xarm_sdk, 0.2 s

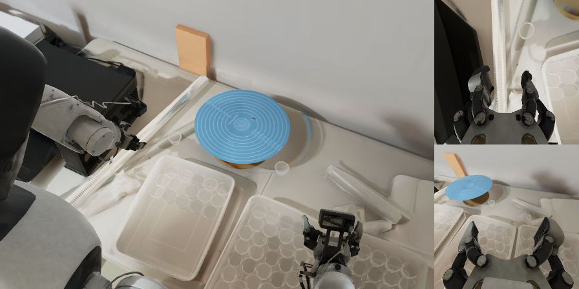R 439 -471 218, 94 24 -24, 24 -97 0, 120. L 514 139 114, 60 -1 -80, -21 -97 -14, 61. Camera -66 -405 1108, 54 25 -81, 41 -91 0
right.set_servo_cartesian([438.8, -471.4, 217.7, -179.4, -75.8, 13.5])
right.set_gripper_position(850)
left.set_servo_cartesian([513.8, 139.1, 113.7, -169.8, -35.7, -18.2])
left.set_gripper_position(435)

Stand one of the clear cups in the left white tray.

right.set_servo_cartesian([438.9, -471.4, 217.7, -179.6, -75.8, 13.7])
left.set_servo_cartesian([557.6, 111.4, 107.3, -176.6, -38.9, -14.0])
left.set_gripper_position(491)
